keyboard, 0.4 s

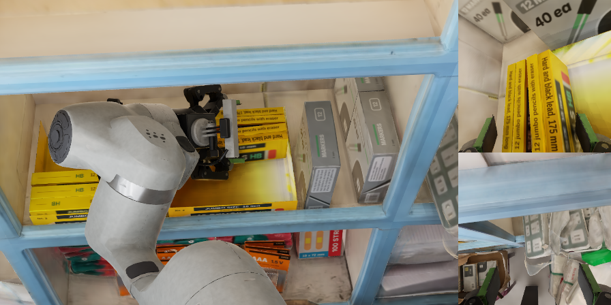R 347 634 468, 2 87 50, 100 -1 -3, 88. L 15 892 656, 67 58 45, 8 55 -83, 87. Camera 941, 0 82 57, 100 0 0

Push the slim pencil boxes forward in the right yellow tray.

L> r7 w1 k15 e2 l5
